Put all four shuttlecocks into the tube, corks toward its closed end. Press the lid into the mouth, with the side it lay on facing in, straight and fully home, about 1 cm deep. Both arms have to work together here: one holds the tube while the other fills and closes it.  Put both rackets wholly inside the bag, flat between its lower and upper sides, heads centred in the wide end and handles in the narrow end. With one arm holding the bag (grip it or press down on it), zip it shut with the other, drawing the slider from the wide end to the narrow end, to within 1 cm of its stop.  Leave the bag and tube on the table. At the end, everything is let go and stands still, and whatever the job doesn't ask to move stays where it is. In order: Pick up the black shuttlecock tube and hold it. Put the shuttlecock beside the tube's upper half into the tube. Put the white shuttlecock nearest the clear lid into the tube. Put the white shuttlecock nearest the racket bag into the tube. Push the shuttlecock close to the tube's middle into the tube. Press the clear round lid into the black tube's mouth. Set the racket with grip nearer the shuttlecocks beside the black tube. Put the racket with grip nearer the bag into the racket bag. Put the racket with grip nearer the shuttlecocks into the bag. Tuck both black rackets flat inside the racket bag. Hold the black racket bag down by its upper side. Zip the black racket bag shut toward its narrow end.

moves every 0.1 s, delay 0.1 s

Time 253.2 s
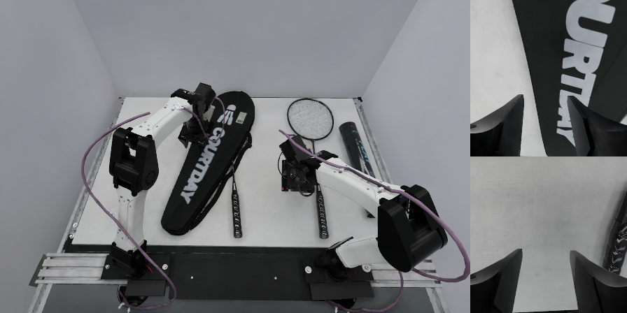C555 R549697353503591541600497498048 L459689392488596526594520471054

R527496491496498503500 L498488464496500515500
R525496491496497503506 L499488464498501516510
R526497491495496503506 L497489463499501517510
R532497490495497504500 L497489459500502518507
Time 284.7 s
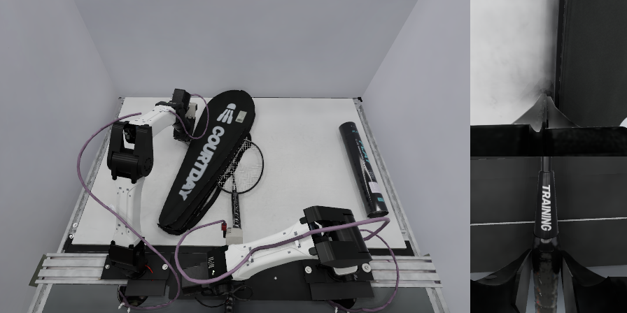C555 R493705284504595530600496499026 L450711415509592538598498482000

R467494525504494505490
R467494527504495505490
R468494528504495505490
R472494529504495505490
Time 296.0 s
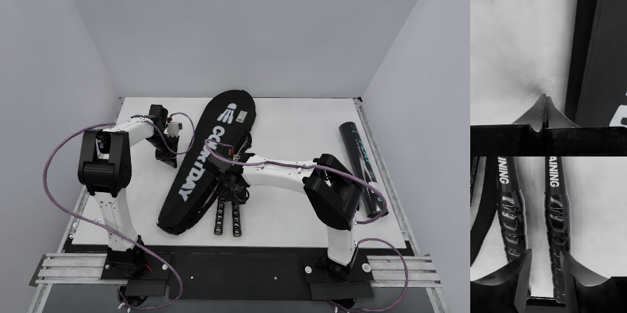C555 R496703343491596528599510498028 L439710385522596518596481481000

R499490480496498526494 L494500450489504492500
R501493481496498523495 L494500454490504493500
R503492479495498524493 L494500450489504492500
R500490480496497526493 L494499449489504491500
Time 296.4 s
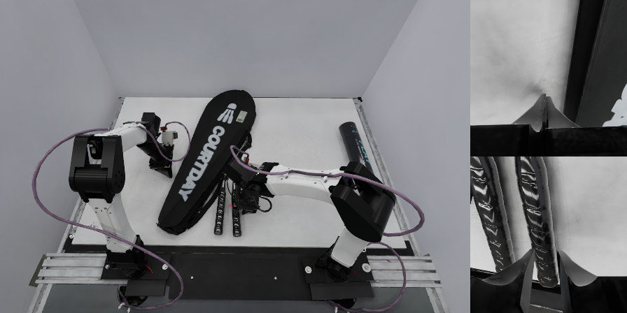C555 R501703335472594522596529497019 L436710373528596510595475481000

R500492481496497523495 L496500452489503492500
R502490478495497524494 L495499449489503492500
R499489480496497525494 L496499450489504492500
R502491480496497523500 L497500452489504492500
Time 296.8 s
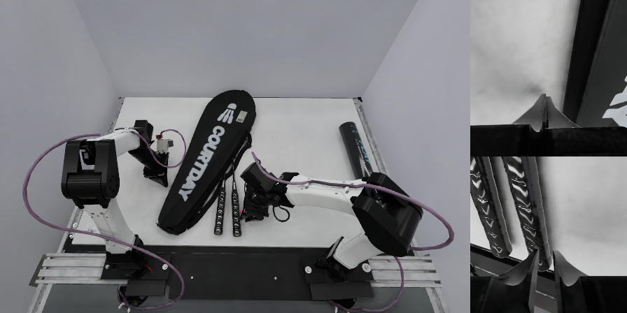C555 R505704329458589518590543496011 L434710364532595504593469482000

R501490481496497522500 L498499454489504492500
R497488485497497521500 L500500458490503492500
R497489486497498519500 L501499460491503492500
R498490487497498517500 L501499464492502493500
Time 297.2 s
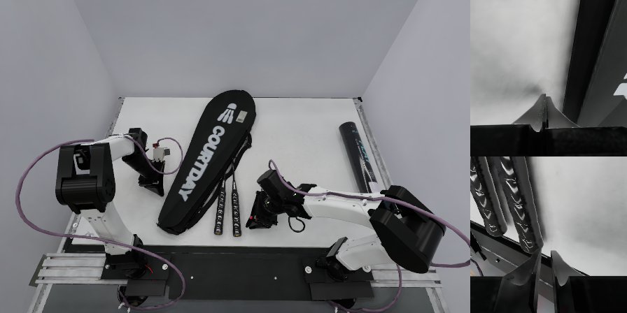C555 R509704323444581513582558494008 L431710353536593497592464482000

R497490489498498515500 L502498469493502494500
R496490491498498513492 L504499472493502494500
R496491492499498512492 L506500474493502494500
R497491492499498511500 L508500474493501494500
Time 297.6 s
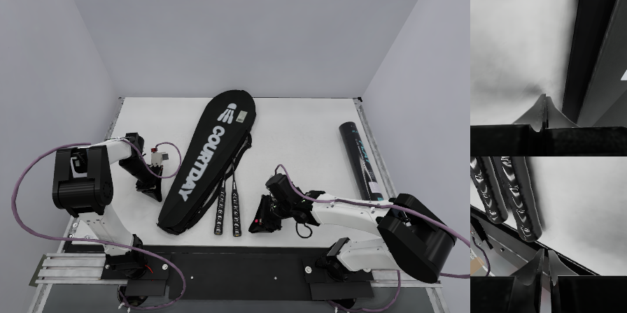C555 R510704321437577511577564493001 L431710350537593495591462481000

R498492492499498510500 L508500474493501495500
R497492494499498509500 L509500477494500495500
R496492497499498508500 L510500480494500495500
R496493498500498506500 L509500483495500495500
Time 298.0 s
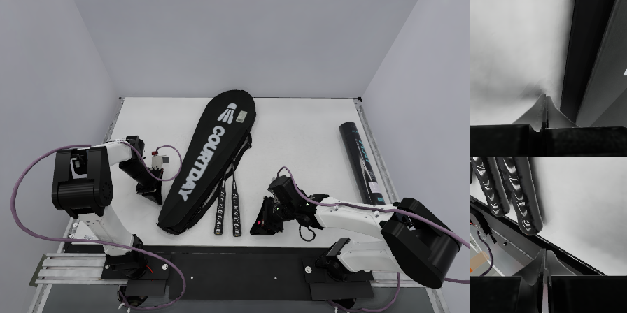C555 R511703319433574510573567492000 L432711347539592492590461482000

R496494498500498505500 L508499485495500496500
R496495497500498505500 L507499485495500496500
R497495497500499504500 L507499486495500496500
R498496498500499503500 L507499486495500496500
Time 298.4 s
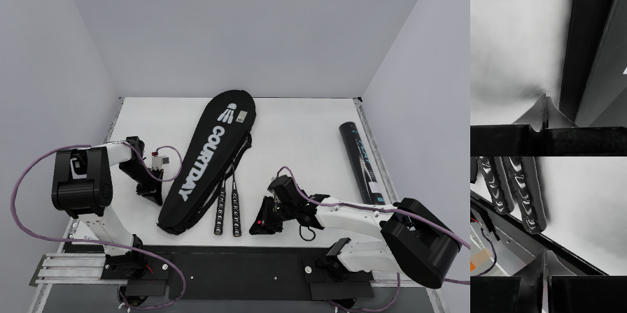C555 R510702319431572509571570493000 L432711346539592492590460482000

R499497500 L506499487496500497500
L504498489496500498500
L503498493
L501498497
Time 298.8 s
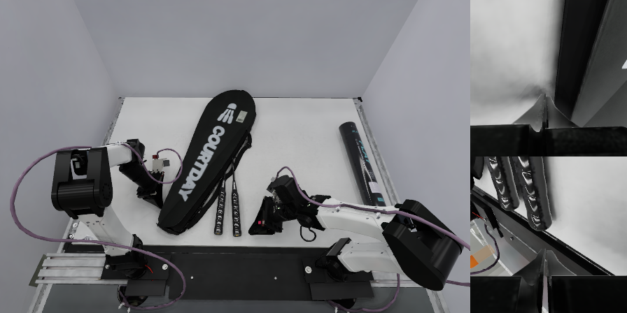C555 R510701318429570509570571494000 L433711344542590489589457484000

hold
hold
hold
hold
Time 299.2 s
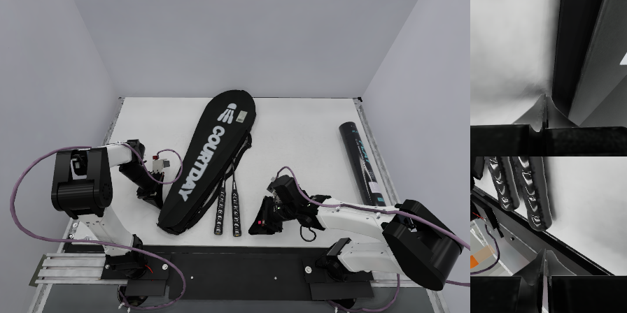C555 R510701319429570509570571493000 L433711343542590488589456484000

hold
R500504500 L500500501
R499507501
R498514502 L502500500
R496521503 L502500500
R490520504 L503500499
R484514506 L503501499
